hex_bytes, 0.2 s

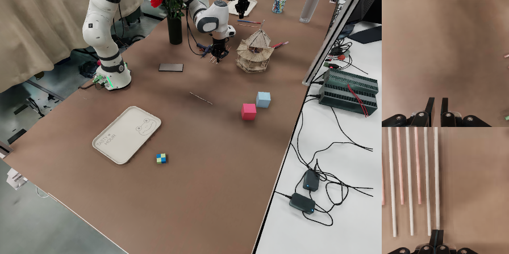R 158 823 1115, 6 100 6, 87 -3 -49, 3. L 337 725 1468, 4 98 -21, -76 -11 -64, 12. Camera 858, -2 81 58, 100 2 0

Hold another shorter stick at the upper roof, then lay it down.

7FA81284A7F98047F6FFF69B6B38378B579F587DAB
